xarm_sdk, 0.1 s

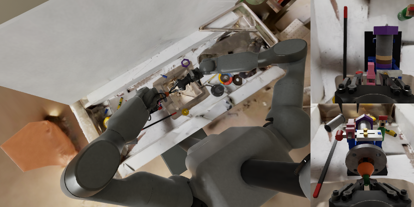R 430 -46 114, 3 77 -63, 100 -5 0, 13. L 398 111 209, -1 -10 -100, 100 -4 0, 40. Camera 264 182 1069, 16 -9 -98, -52 -85 0
right.set_servo_cartesian([430.0, -46.5, 114.2, -179.8, -50.7, 87.2])
right.set_gripper_position(124)
left.set_servo_cartesian([397.8, 111.4, 208.8, -179.8, 5.5, 87.5])
left.set_gripper_position(380)

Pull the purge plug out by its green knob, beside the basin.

right.set_servo_cartesian([429.3, -73.0, 112.3, -179.7, -50.2, 86.7])
right.set_gripper_position(0)
left.set_servo_cartesian([398.8, 113.2, 208.9, -179.9, 5.4, 87.6])
